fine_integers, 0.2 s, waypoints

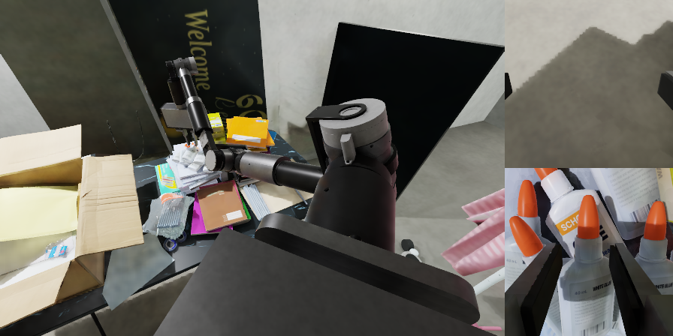R 648 -690 176, -4 -6 -100, -97 -22 5, 25. L 648 408 -288, 75 -1 -66, 0 -100 2, 82. Base. Head -66 41. Camera 97 -70 741, 31 -68 -66, -91 -42 0
64795,-69023,17644,23990,-19167,28,2509,64813,40833,-28845,28476,141,12942,8200,0,0,0,-11464,7199

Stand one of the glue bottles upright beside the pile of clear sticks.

64644,-69193,16591,23964,-19149,24,2369,64788,40818,-28863,28481,151,12957,8200,-1,0,-2,-11460,7200
